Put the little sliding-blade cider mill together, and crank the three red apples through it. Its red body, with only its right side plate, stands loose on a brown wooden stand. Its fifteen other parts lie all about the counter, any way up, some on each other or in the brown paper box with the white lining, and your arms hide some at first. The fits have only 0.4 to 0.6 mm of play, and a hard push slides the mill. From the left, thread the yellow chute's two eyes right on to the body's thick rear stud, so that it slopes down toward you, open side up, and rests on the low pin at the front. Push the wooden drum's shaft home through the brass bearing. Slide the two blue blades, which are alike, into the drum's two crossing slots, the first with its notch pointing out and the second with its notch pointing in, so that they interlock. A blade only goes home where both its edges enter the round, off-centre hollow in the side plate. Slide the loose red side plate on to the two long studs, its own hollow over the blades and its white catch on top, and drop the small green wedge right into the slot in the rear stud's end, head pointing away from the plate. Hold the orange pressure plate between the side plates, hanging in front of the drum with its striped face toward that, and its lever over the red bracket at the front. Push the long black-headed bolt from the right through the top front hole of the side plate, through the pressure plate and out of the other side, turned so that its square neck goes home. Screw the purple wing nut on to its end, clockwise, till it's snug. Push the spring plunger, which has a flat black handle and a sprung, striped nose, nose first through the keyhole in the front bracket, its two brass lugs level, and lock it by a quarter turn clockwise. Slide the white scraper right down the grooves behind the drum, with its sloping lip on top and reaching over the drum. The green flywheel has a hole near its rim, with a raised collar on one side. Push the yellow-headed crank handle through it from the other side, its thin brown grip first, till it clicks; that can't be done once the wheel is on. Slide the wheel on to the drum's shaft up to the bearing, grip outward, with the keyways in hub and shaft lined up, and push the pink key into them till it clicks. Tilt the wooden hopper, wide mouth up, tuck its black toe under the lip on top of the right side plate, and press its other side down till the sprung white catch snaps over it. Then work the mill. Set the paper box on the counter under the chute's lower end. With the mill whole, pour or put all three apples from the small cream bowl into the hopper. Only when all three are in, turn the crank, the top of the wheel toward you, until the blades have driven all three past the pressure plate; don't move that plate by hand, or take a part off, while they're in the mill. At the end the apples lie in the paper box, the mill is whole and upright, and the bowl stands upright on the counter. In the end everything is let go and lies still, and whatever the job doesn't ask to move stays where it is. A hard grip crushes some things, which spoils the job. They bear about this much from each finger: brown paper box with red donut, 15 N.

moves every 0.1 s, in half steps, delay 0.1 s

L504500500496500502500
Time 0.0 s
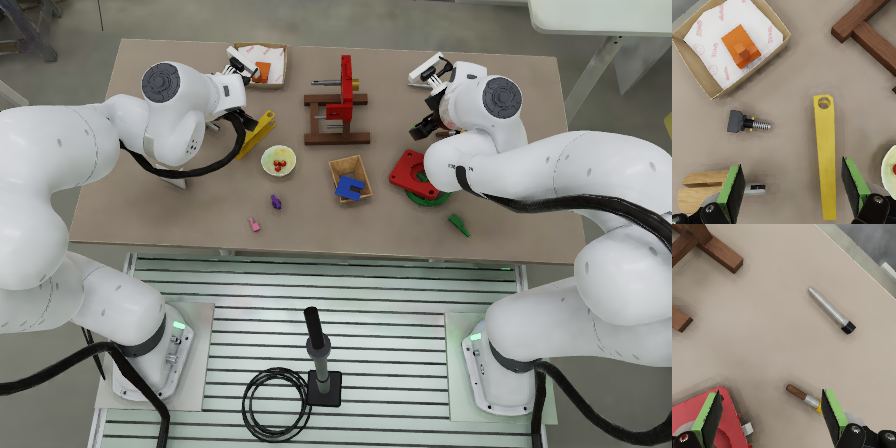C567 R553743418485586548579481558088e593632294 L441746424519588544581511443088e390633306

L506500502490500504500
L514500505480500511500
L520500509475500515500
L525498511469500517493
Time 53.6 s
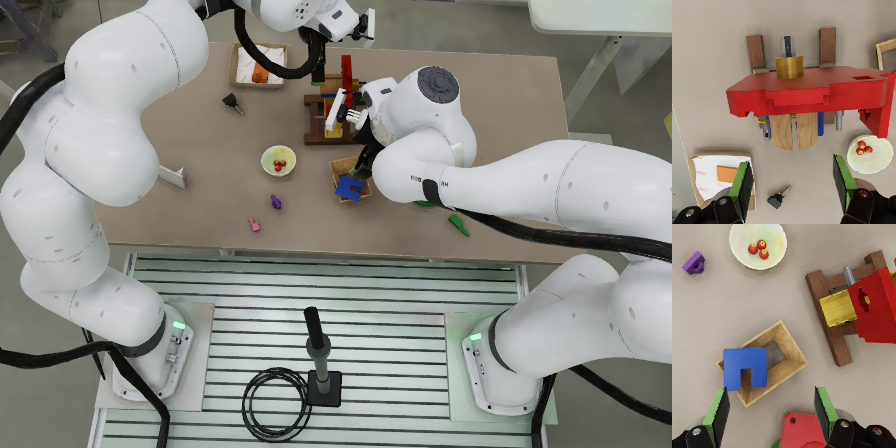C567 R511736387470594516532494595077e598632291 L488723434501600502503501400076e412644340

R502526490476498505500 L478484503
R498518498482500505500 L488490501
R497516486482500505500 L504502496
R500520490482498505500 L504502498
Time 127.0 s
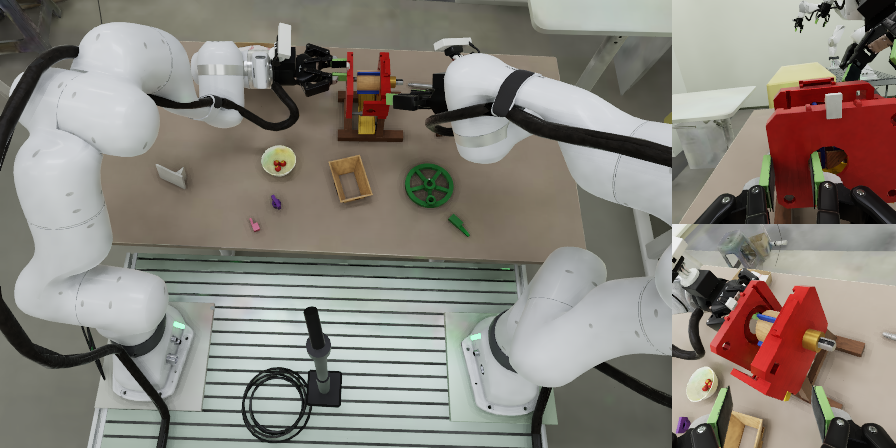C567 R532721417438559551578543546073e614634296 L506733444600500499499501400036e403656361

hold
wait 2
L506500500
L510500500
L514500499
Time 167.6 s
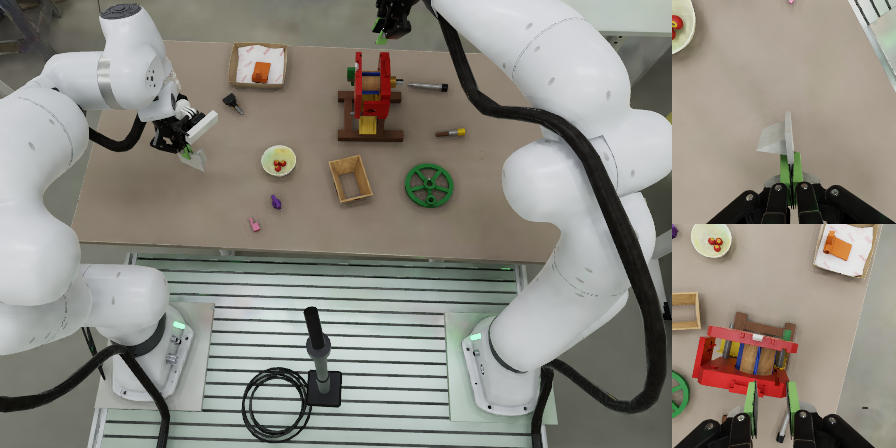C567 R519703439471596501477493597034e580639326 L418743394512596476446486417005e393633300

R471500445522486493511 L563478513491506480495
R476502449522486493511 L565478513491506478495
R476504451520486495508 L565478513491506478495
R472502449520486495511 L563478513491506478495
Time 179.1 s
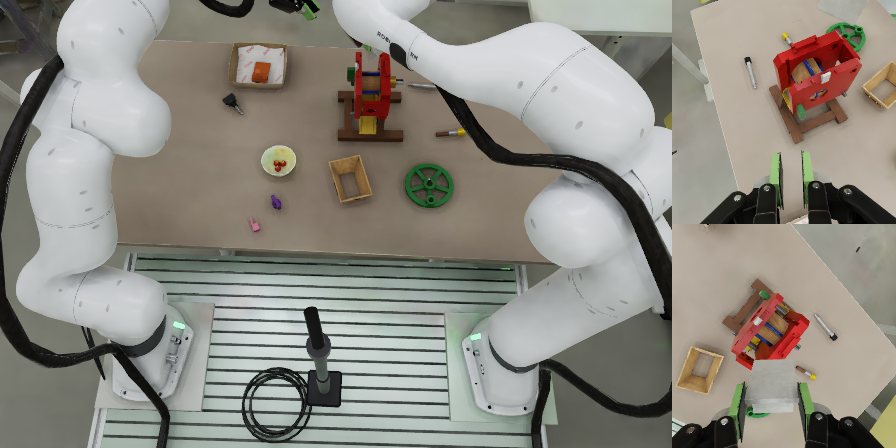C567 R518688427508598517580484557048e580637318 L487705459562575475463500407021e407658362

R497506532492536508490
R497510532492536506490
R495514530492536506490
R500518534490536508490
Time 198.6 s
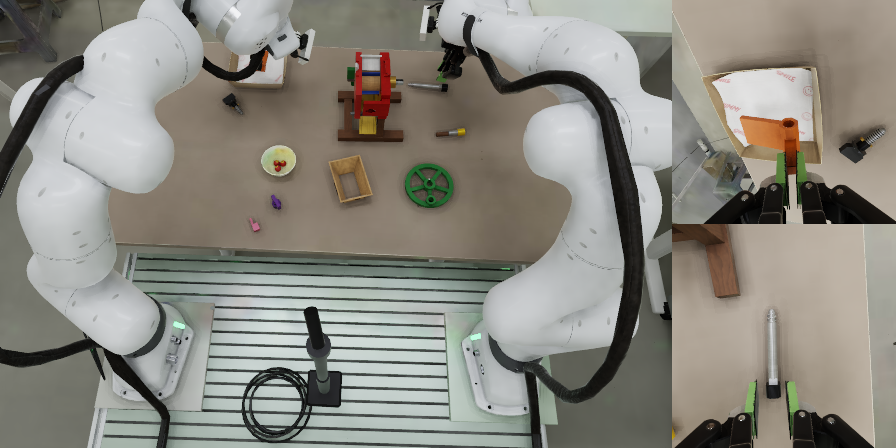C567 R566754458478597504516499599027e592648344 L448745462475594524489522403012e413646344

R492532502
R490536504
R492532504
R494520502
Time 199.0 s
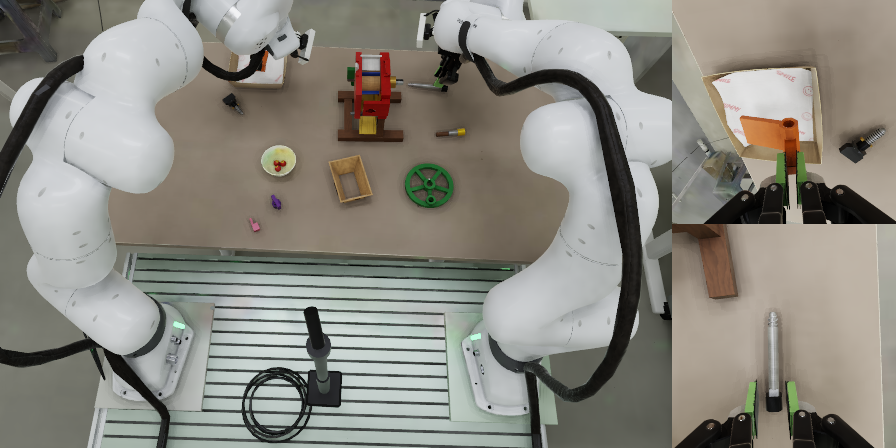C567 R565761458478598504515499599027e591649346 L448745462475594524489522403012e413646344

R496514502
R494514502
R494518502
R494516502
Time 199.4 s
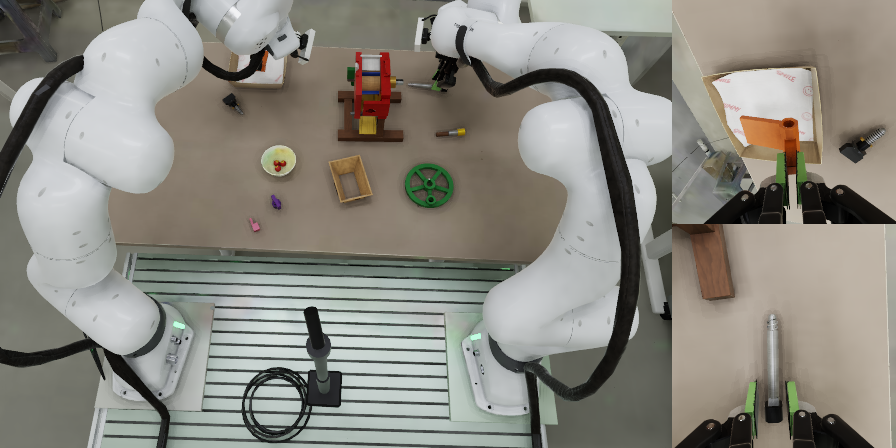C567 R564763458478598504515499599027e591650347 L448745462475594524489522403012e413646344

R496510502
R496510502
R496512502
R496510502
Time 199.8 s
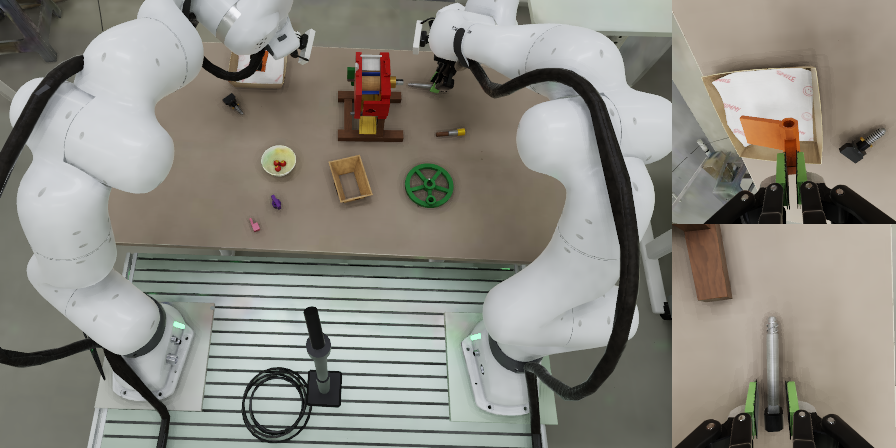C567 R564766458478598504515499599027e591651348 L448745462475594524489522403012e413646344

R498504502
hold
hold
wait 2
R498500500498500500473
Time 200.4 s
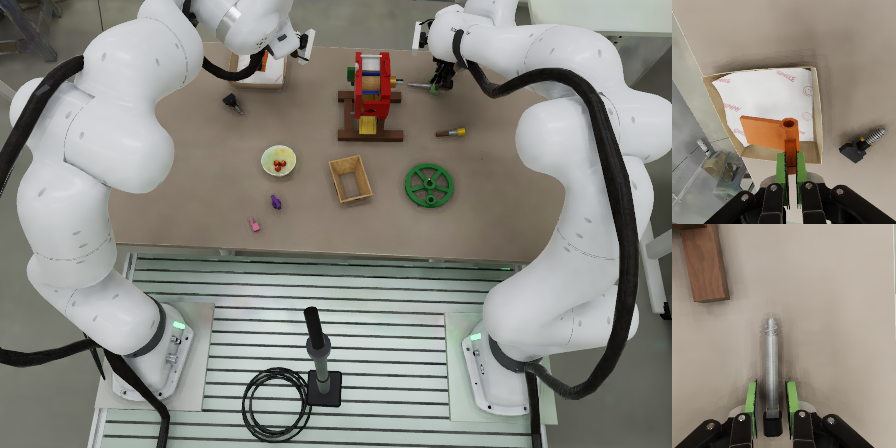C567 R564766458478598504515499599027e591652349 L448745462475594524489522403012e413646344

R500500500498500500473
R500500500500500500477
R500502500500500500487
R500502500500500498490
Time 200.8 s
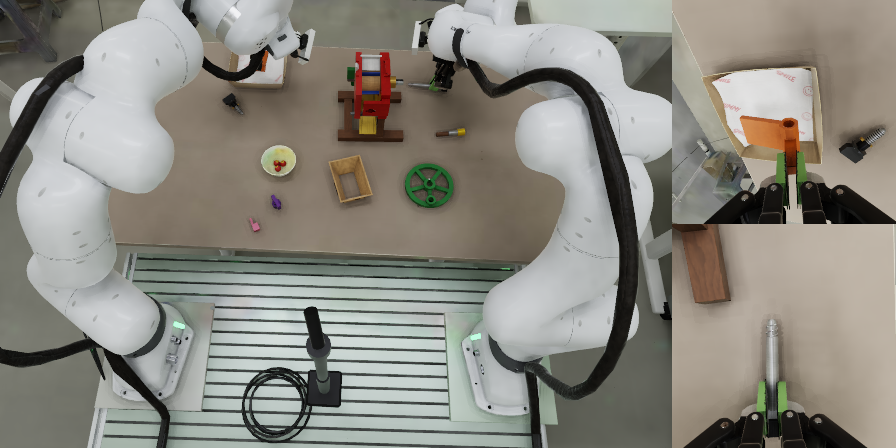C567 R564766458478597504515500599010e591652349 L448745462475594524489522403012e413646344

R500502498500500500490
R500502498500500500490
R500502498
R500502498
R500502498
R500502500
R500496498
R500490498
R500468500
R500446502
R502438502
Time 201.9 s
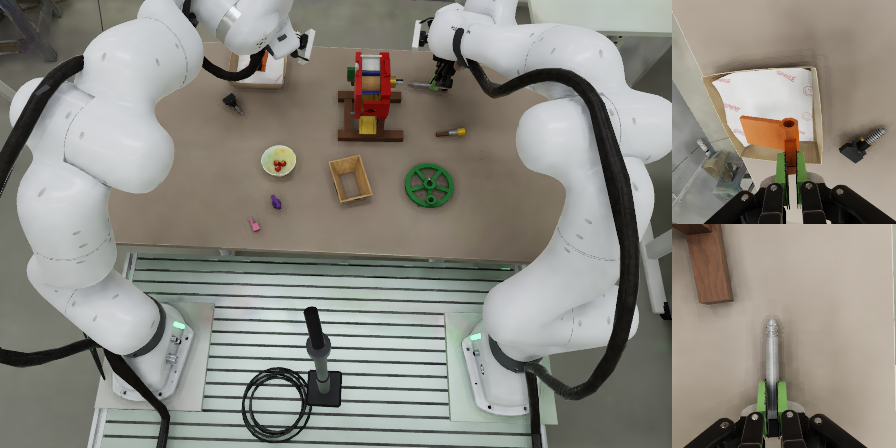C567 R563763458478597504515499599010e591651347 L448745462475594524489522403012e413646344

R502448500
R502474502
R500488504
R502496504
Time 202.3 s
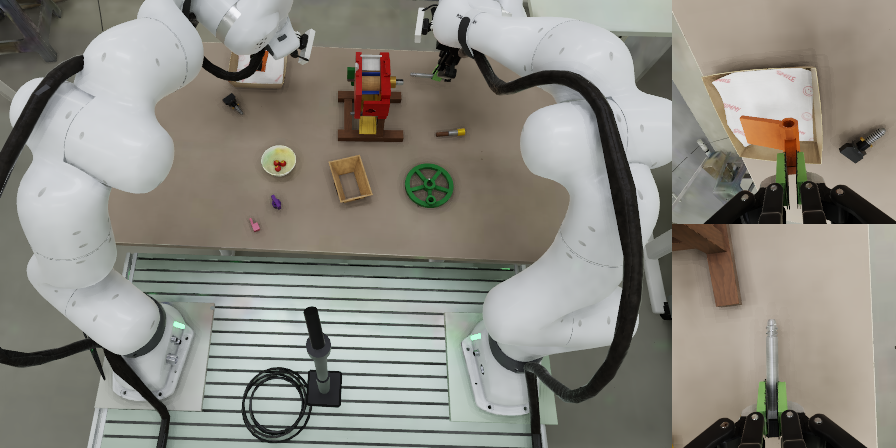C567 R563756458478597504515500599010e591648345 L448745462475594524489522403012e413646344

R502494504
R502494504
R500494504
R500496502
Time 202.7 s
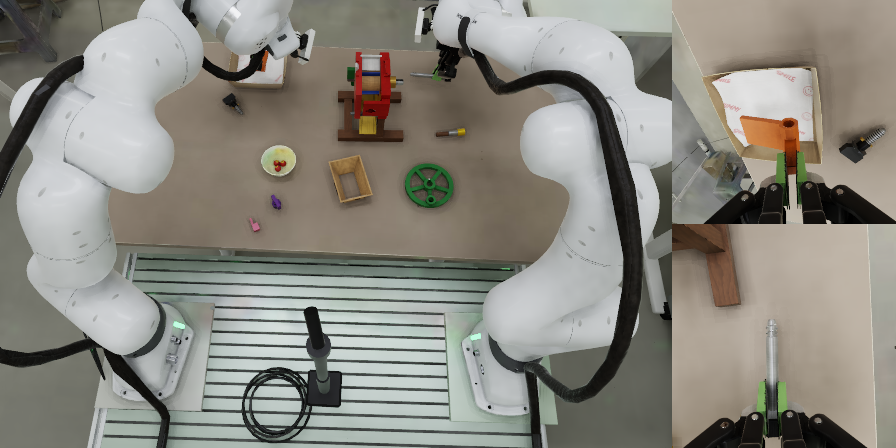C567 R564755458478597504515499599010e591649345 L448745462475594524489522403012e413646344

hold
hold
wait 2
R498486494 L504492498500504504490
R495472486 L508486496500508508490
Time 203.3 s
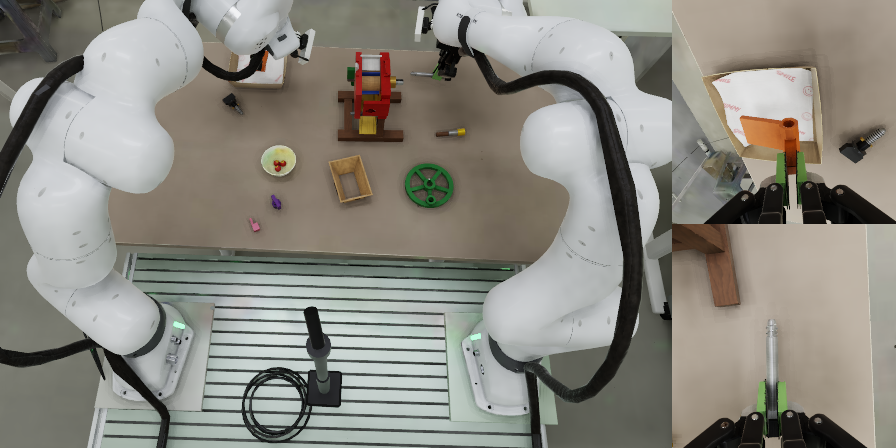C567 R563755458478597504515499599010e591647343 L449745462475594525487522403012e414646344

R493450472500498500490 L512474489501512514490
R490440464500496500490 L513466487501516516490
R488442467 L513466487503516516490
R488444465500496502490 L511468487503516518490
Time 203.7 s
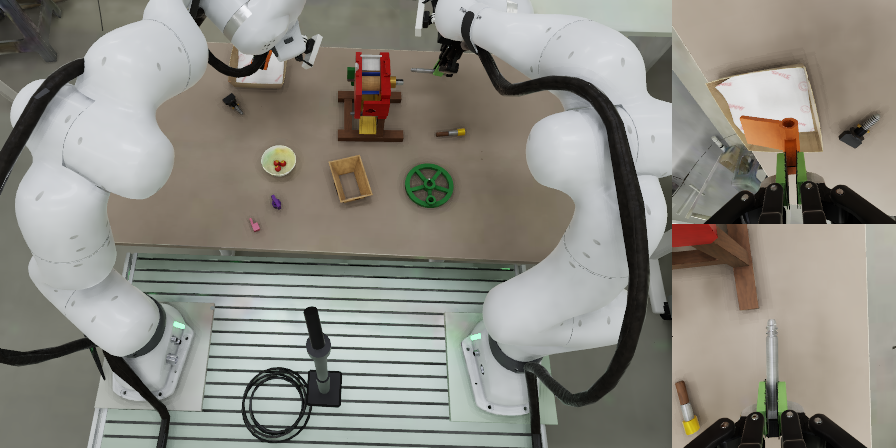C567 R562745453478598504513499599010e591644338 L451740460469591528476521405012e414645342

R486446461 L511470485501516518490
R486442457500496502490 L515468485501516518490
R491464472 L510476494501508512490
R489472471498496502490 L508480494501510512490
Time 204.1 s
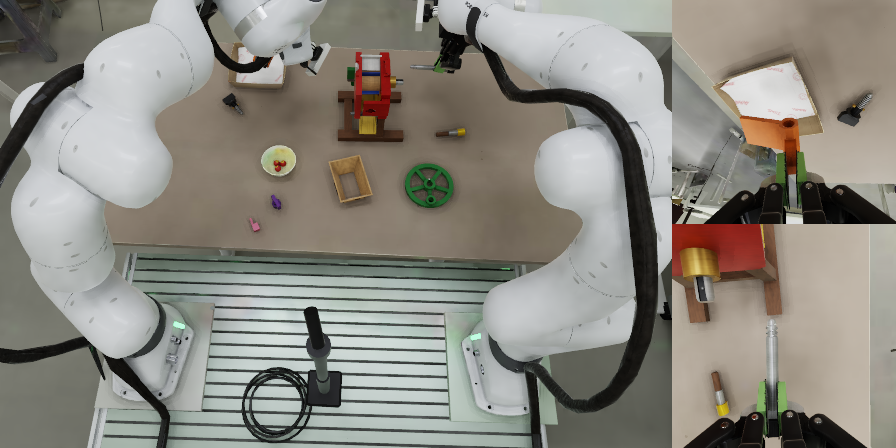C567 R559733446478597503511499599010e590639328 L454734457462587533463519409012e415644339

R484470461 L510478492501514516490
R479450445500496504490 L517468485503516520490
R488464463 L511476487503510512490
R488486461500496502490 L508480494500510510490
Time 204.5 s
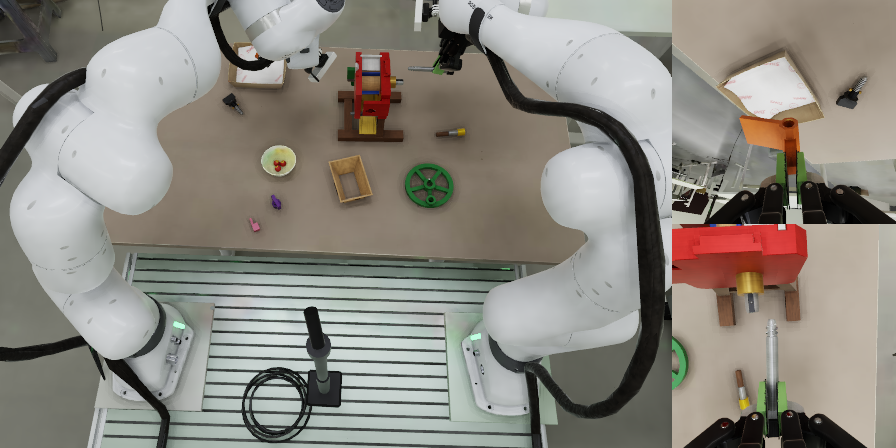C567 R556724437477597502508500600010e590636319 L458728454456581538452515414012e416643337

R482494451500494502490 L506478494501514516490
R473480433500492504490 L517470485503518520490
R467484433502494504490 L525462479503520522490
R465506444500494504490 L521460481501524526490
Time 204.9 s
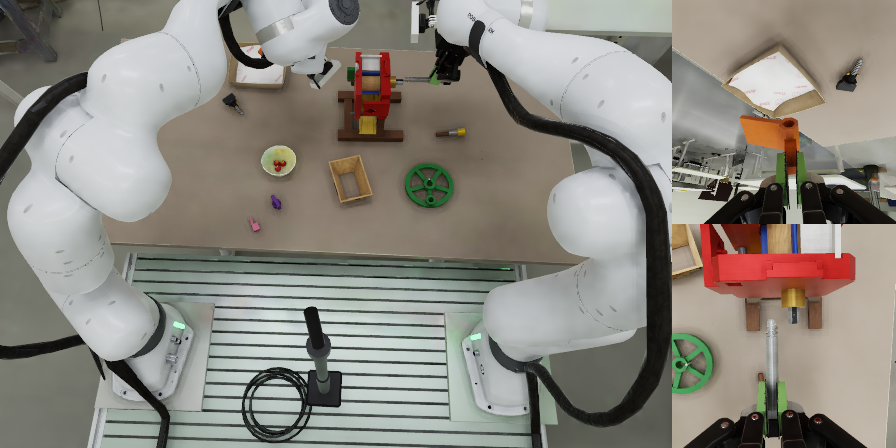C567 R552722427476597501504500600010e589634311 L460724452452576544441510419012e416643335

R468514467 L521458481503526528490
R473504489 L525462477503526528490
R488496503 L523464477503524528490
R494500500 L523464481503524528490
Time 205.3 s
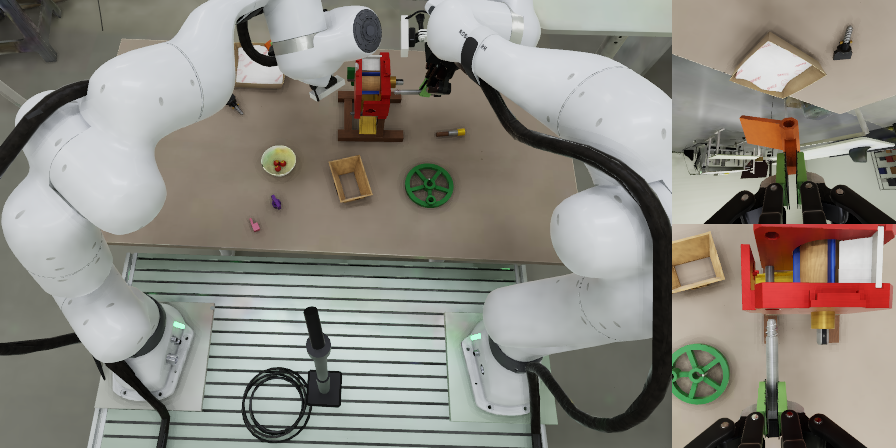C567 R547723421475597501502500600010e589633306 L466715447447564556425495434012e417641330

L527466481503526528490
L525466477503526526490
L523468479503524526490
L523468479503524528490
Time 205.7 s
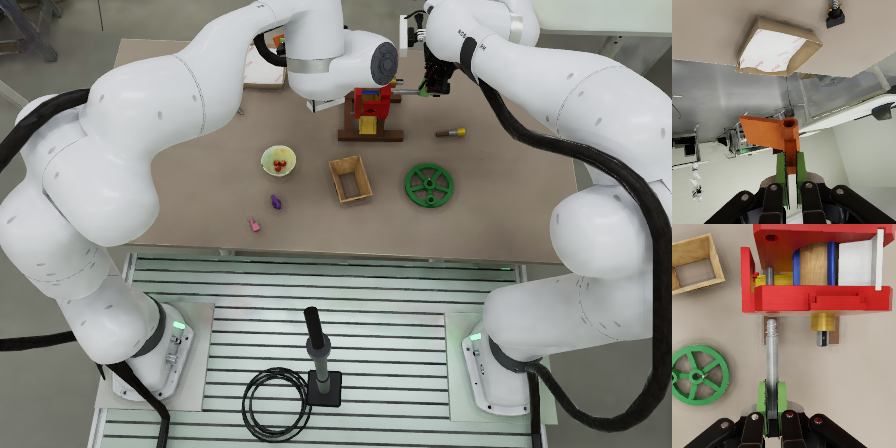C567 R546723421475597500502500600010e589633306 L472708443448553567416481450012e416640327

L527472481503526528490
L527474479503526528490
L525474479503526528490
L527476479503524528490
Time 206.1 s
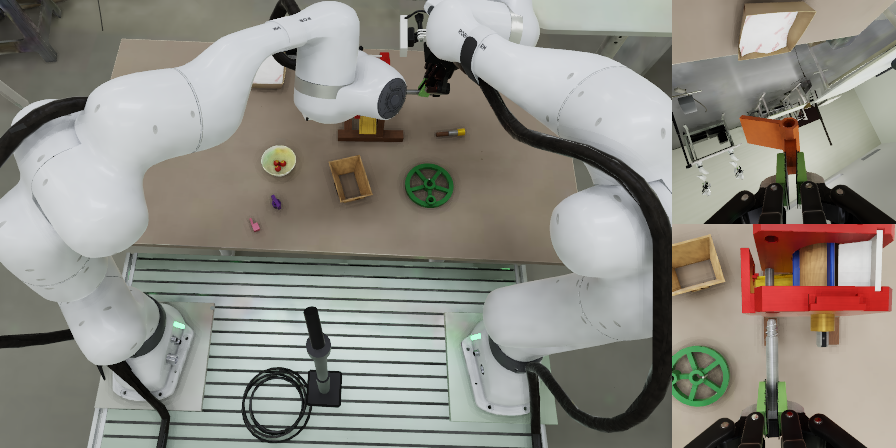C567 R546723421474597501502500600010e589633306 L478703438452541577413463466012e415638323

L529478479503524526490
L527476481503526526490
L527478481503526526490
L527482479503526528490
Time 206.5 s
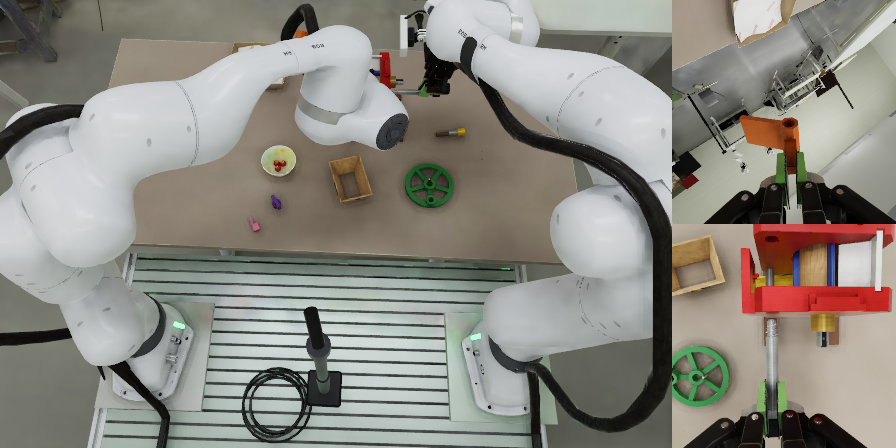C567 R546723421474597501502500600010e589633306 L484699434459533585416449480012e413637321

L531486479503526528490
L531486481503526526490
L529486481503526526490
L531486481503526528490
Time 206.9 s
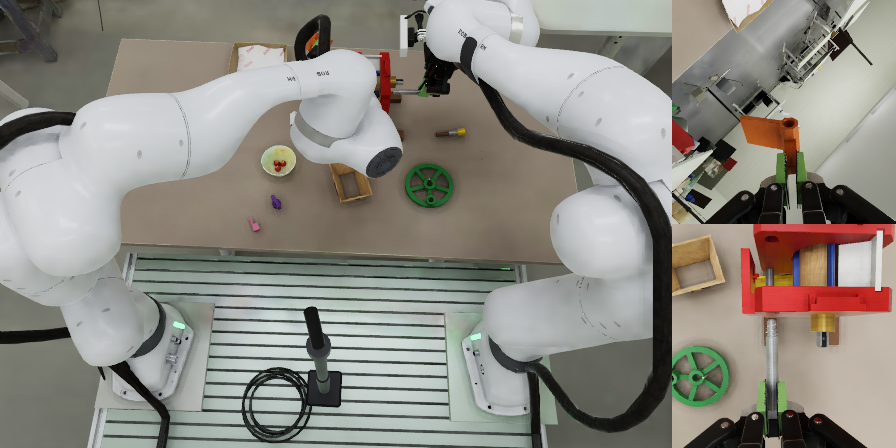C567 R546723421474597501502500600010e589633306 L490697430471524593426433494012e410636318

L533492478503526528490
L533492480501526526490
L531492483501526526490
L531492481503526526490
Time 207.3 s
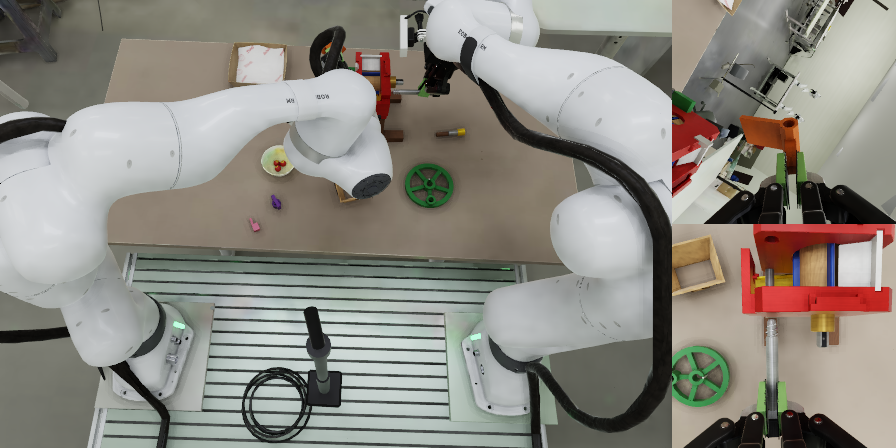C567 R546723421474597501502500600010e589633306 L498695425485519597442419507012e408635316

L533496480503526526490
L535500480503526526490
L533498482503526528490
L535500480503526528490
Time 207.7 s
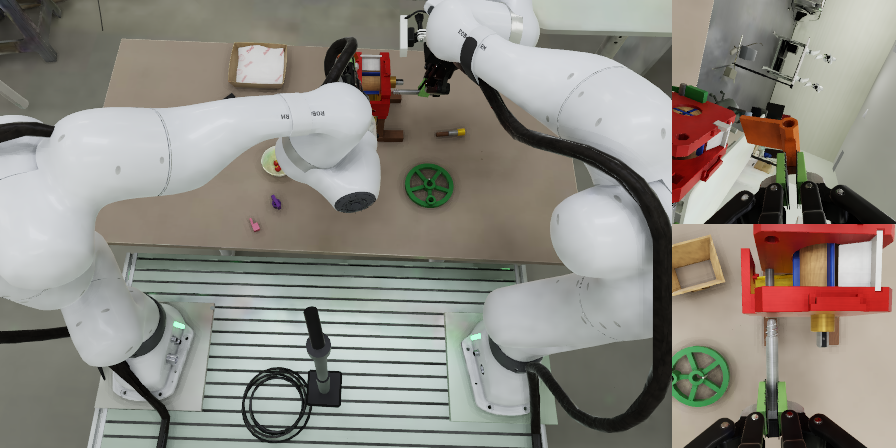C567 R546723421474597501502500600010e589633306 L506695420503516599464408516012e404634314

L535504480501526526490
L535504482501526526490
L533506484501524526490
L531506485503522522490
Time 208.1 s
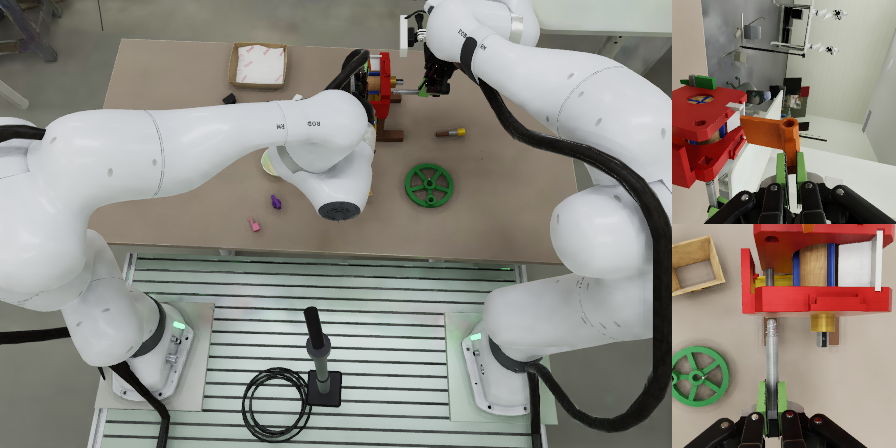C567 R546723421474597501502500600010e589633306 L513697416518518597487403520012e403634313

L522504489503516514490
L514508495500510510490
L510510498500508510490
L512510497500508508490
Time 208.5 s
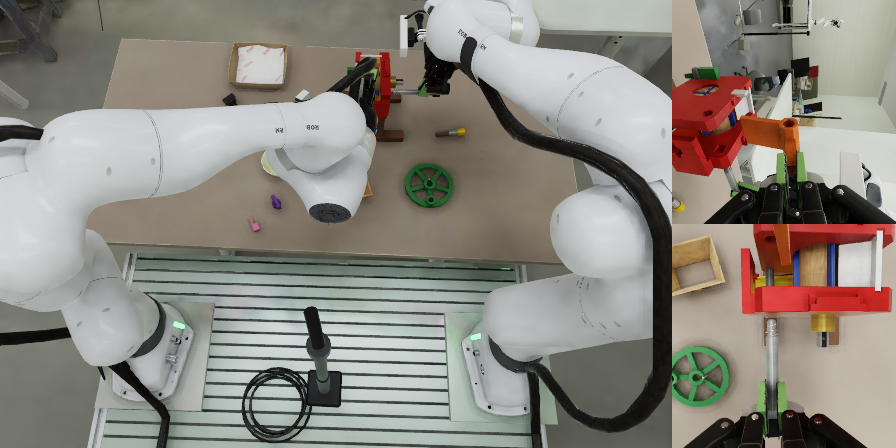C567 R546723421474597501502500600010e589633306 L516699414525519595497402520012e402634313

L510510498502506506490
L506510500
L504510502
L504512502
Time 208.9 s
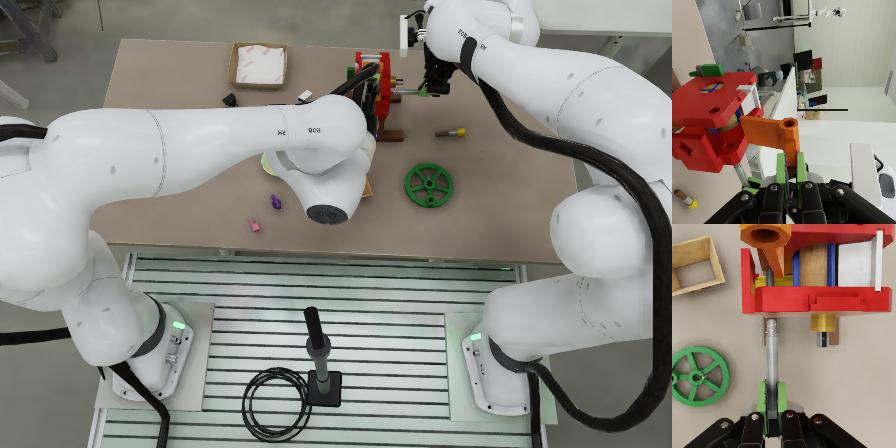C567 R546723421474597501502500600010e589633306 L518702413527520594501402520012e403634313

L504506502
hold
L502496500
L502496502
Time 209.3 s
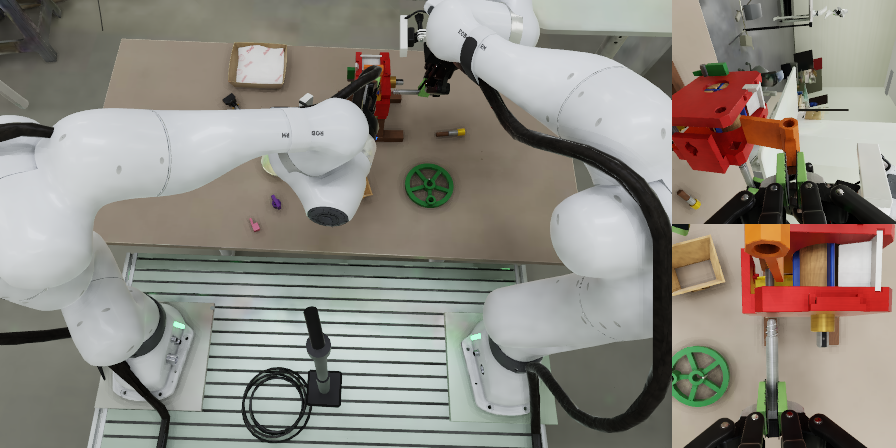C567 R546723421474597501502500600010e589633306 L518703413527520594501402520012e404634314

hold
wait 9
L500500500500502500490
hold
L498504500
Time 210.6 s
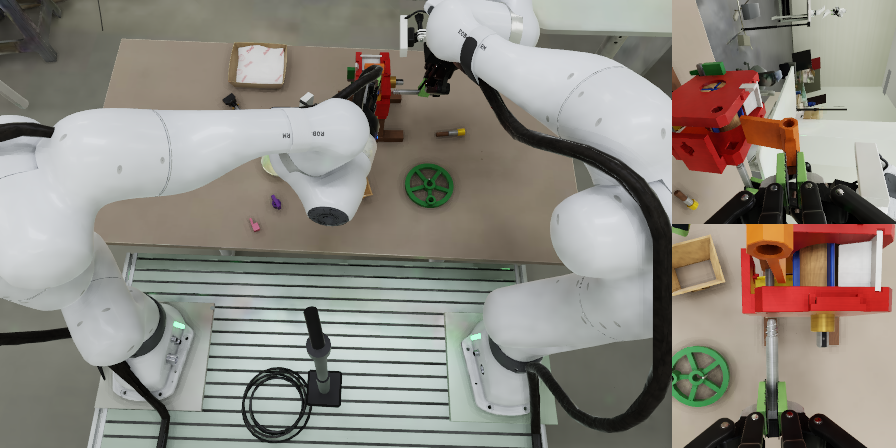C567 R546723421474597501502500600010e589633306 L518703414528519594501402519012e404634314

L498506500
L498510498
L500512500
L500510500
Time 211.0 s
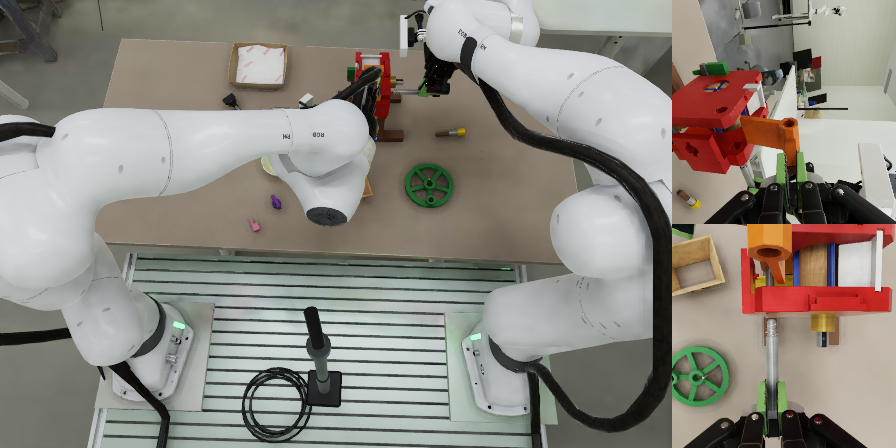C567 R546723421474597501502500600010e589633306 L518704414528519594501402520012e405634314

L500508500
hold
hold
hold
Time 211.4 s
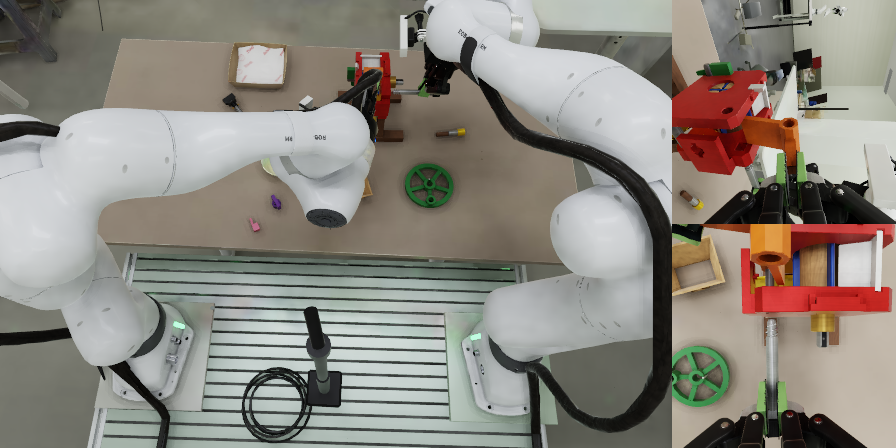C567 R546723421474597501502500600010e589633306 L518706414528519594501402520012e405634314

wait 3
L500502500
L502506500
L502518500
L502528500
L500536502
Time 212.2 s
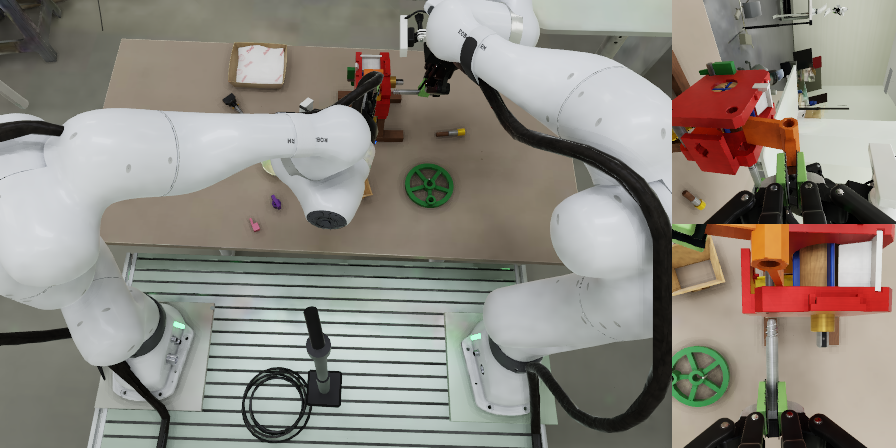C567 R546723421474597501502500600010e589633306 L518708413528519594501402520012e406635315

L500536502
L500522500
L500518500
L500518500
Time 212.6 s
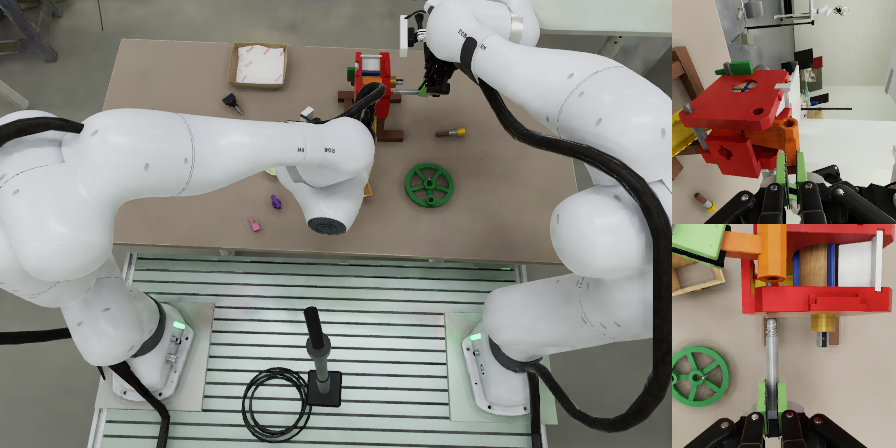C567 R546723421474597501502500600010e589633306 L518714414528519594501402520012e409636317

L500526500
L502516500
L500508500
L500508502
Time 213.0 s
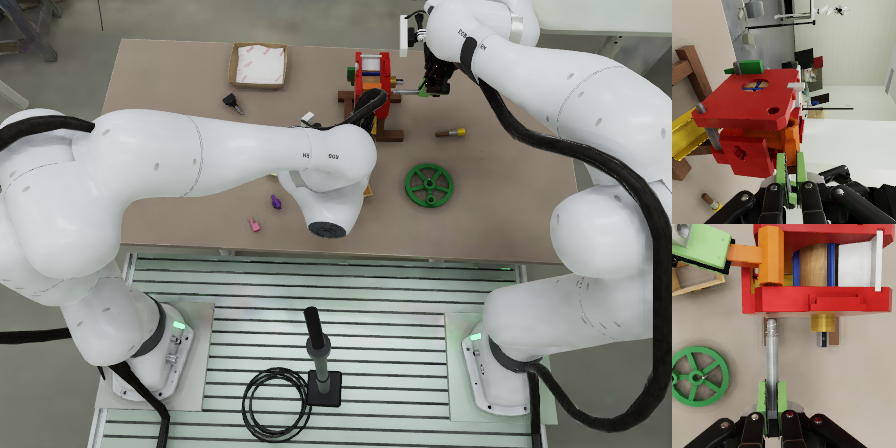C567 R546723421474597501502500600010e589633306 L518718413528519594501402520012e411636318

L500514502
L500516502
L500512500
L500510500
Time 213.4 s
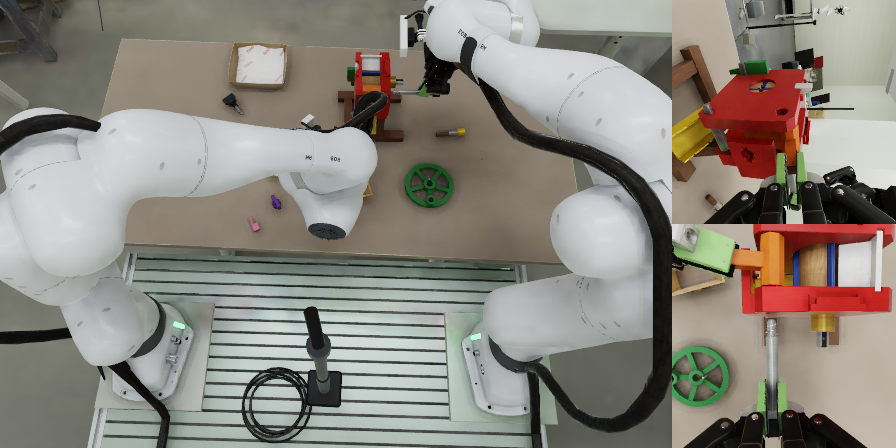C567 R546723421474597501502500600010e589633306 L518721414528519594501402520012e412637318

L500504500
hold
hold
hold
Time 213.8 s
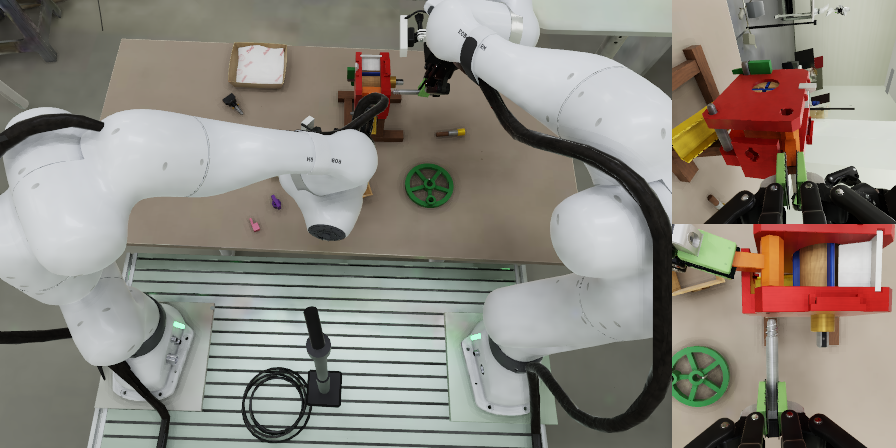C567 R546723421474597501502500600010e589633306 L518722414528519594501402520012e413637319

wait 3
R500500502500502498490
R496500502
R492500500
R488500501
R490500502
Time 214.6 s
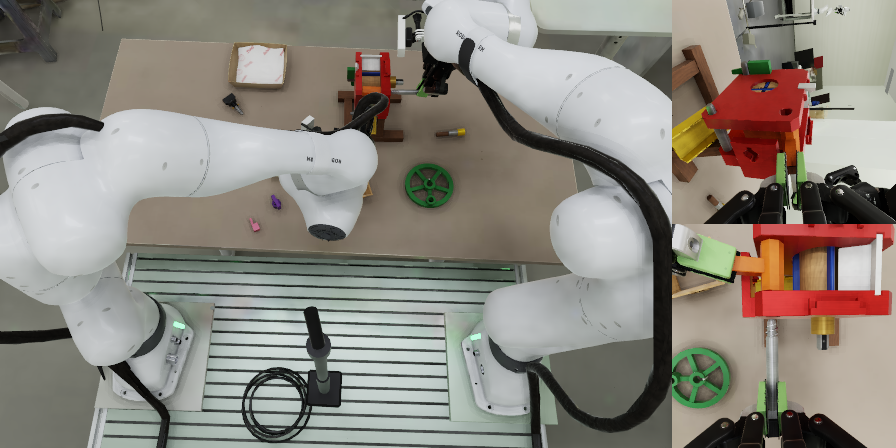C567 R545723421475597501502500600010e589633307 L518721414528519594501402520012e413637319

R486500505
R484502505
R486502503
R484500503
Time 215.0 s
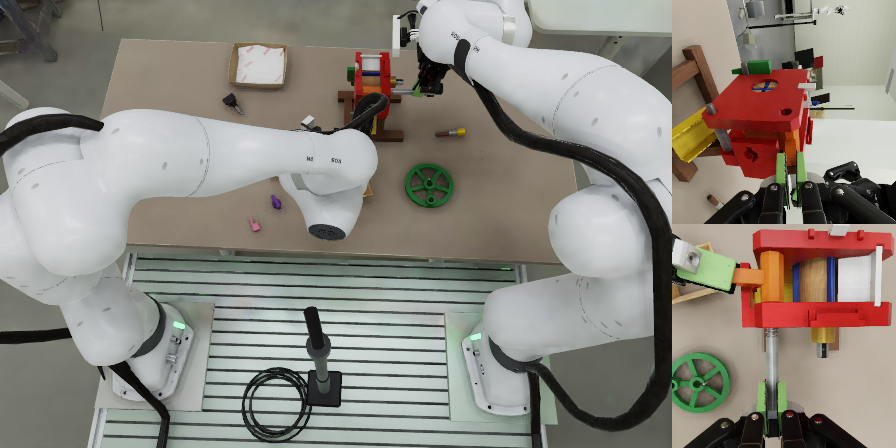C567 R543723421475597501502500600010e588633307 L518721414528519594501402520012e413637319

R486500501
R484500501
R488500503
R490500500
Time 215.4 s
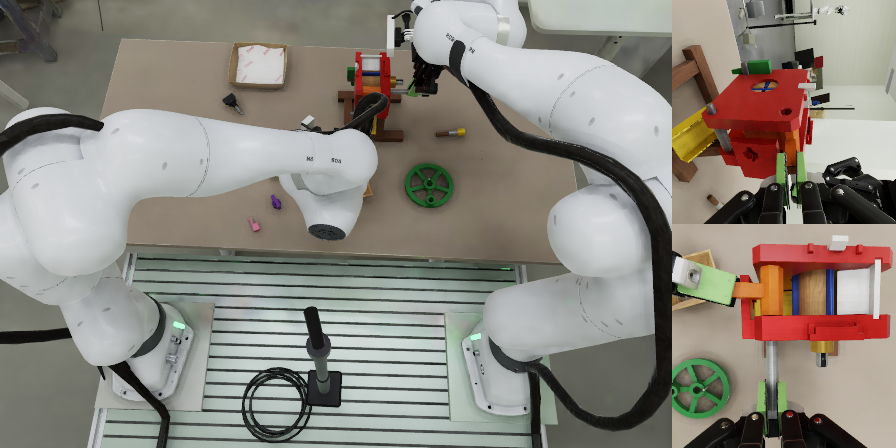C567 R540723421475597501503500600010e588633308 L518721414528519594501402520012e413637319

R494500500
hold
hold
hold
hold
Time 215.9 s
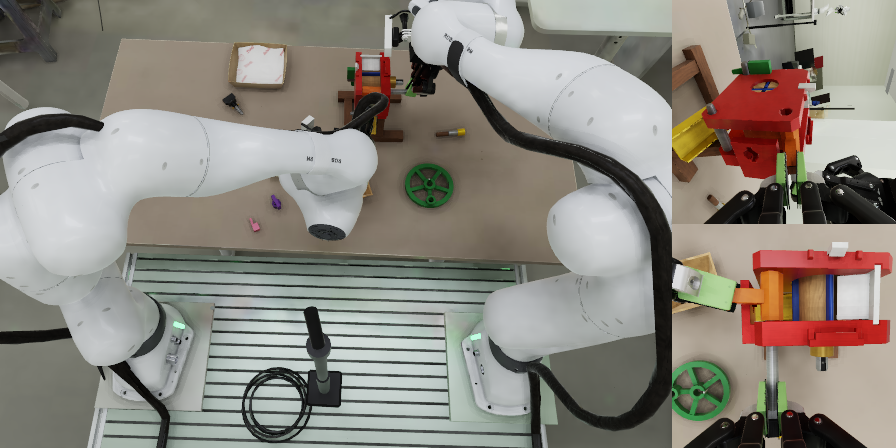C567 R539723421475597501503500600010e588633308 L518722414528519594501402520012e413637319

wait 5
R500500502
R498500502
R486500503
R478500501
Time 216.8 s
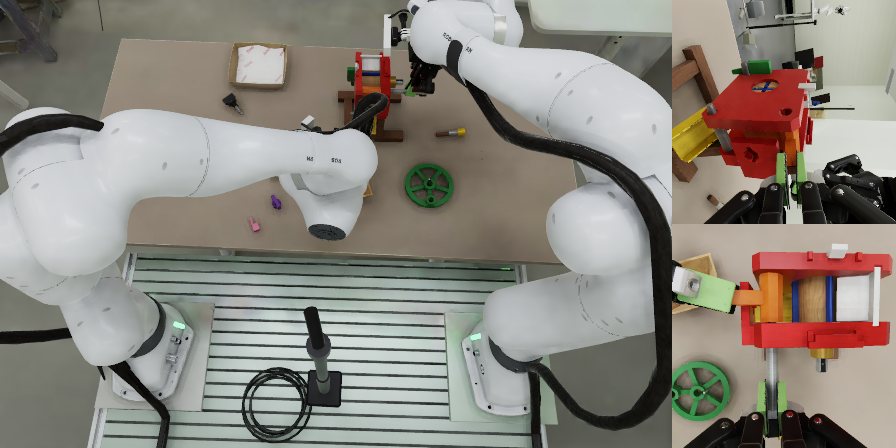C567 R538723421475597501503500600010e588633309 L518722414528519594501402520012e413637319

R480500501
R480500501
R484500503
R480500503
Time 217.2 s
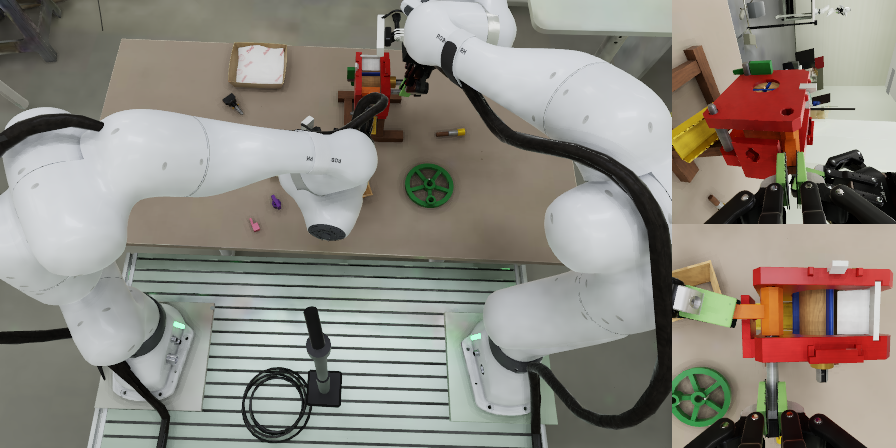C567 R536723421475597500503500600010e587633309 L518722414528519594501402520012e413637319

R482500503
R486498501
R488498501
R488498501
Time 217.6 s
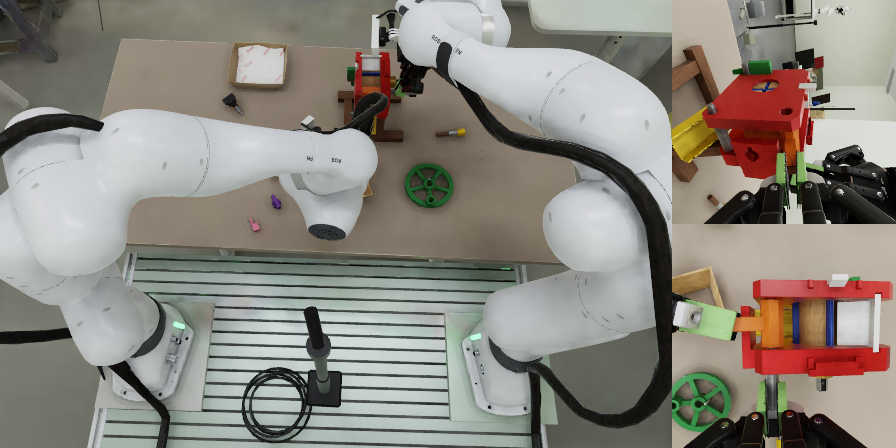C567 R533723421476597500503500600010e587634310 L518722414528519594501402520012e413637319

R490498502
R494498502
R496498502
R496498502
R496498502
R496498502
R496498500
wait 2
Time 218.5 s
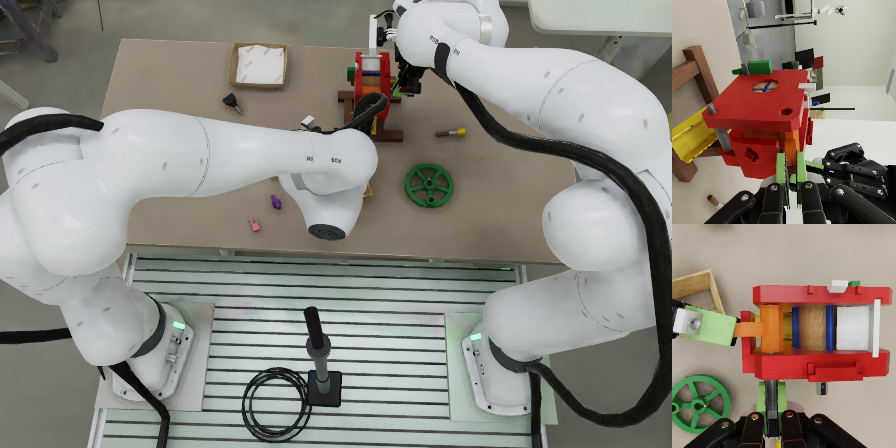C567 R532723422475597501503500600010e587634310 L518722414528519594501402520012e413637319

hold
hold
R498498500500500500516 L500500500500500500516
R498498500500500500516 L500500500500500500516
R500498500500500500516 L500500500500500500516
